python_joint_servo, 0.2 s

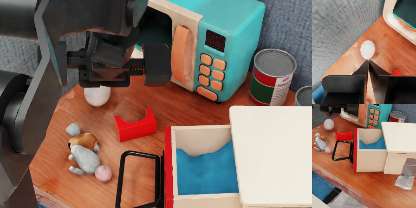R joints 28 95 62 -32 -18 -17, 308 223 83, 20 45 -87, 76 -63 -15, 1. Camera -25 -185 591, 51 45 -73, 66 -75 0
arm.servo_j([0.488, 1.666, 1.080, -0.565, -0.312, -0.291])
arm.gripper.move(0.001)

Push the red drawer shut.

arm.servo_j([0.494, 1.659, 1.071, -0.579, -0.294, -0.282])
arm.gripper.move(0.000)
